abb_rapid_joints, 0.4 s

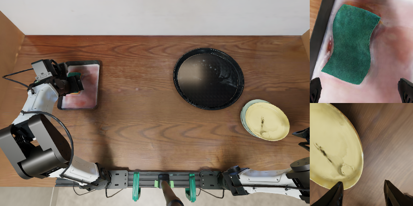R joints -67 102 81 -72 -14 -7, 157 -522 125, 20 12 -97, -85 -48 -23, 42. L joints 24 104 70 -28 5 6, 400 423 88, 46 12 -88, 30 -95 3, 80. Camera 63 35 789, 34 1 -94, 1 -100 0
T_ROB_R: MoveAbsJ [-66.6,101.9,81.0,-72.0,-13.6,-7.4], vmax, fine, tool0;
T_ROB_R: g_MoveTo 42.5;
T_ROB_L: MoveAbsJ [24.3,104.3,70.1,-27.8,5.4,5.9], vmax, fine, tool0;
T_ROB_L: g_MoveTo 80.2;

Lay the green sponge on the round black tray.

T_ROB_R: MoveAbsJ [-66.6,101.9,81.2,-72.0,-13.3,-7.4], vmax, fine, tool0;
T_ROB_R: g_MoveTo 43.8;
T_ROB_L: MoveAbsJ [24.8,105.0,71.5,-28.0,4.5,6.9], vmax, fine, tool0;
T_ROB_L: g_MoveTo 80.0;
